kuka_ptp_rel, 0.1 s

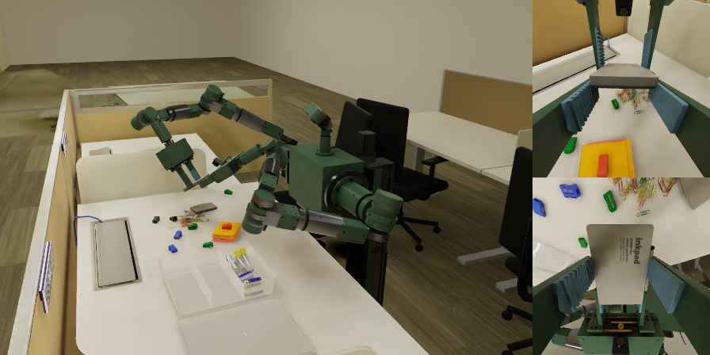R joints 29 80 -26 -50 157 101 79, 541 -147 186, -42 36 -84, -65 -76 0, 58. L joints -18 96 -14 -108 -56 83 -79, 498 -110 191, 63 -54 -56, -64 -76 1, 59. Torso joints 509. Base. Head -18 46. Camera 901 1463 791, -35 -87 -34, -93 37 0

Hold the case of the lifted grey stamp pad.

R: GRIP(47.1)
L: GRIP(45.7)
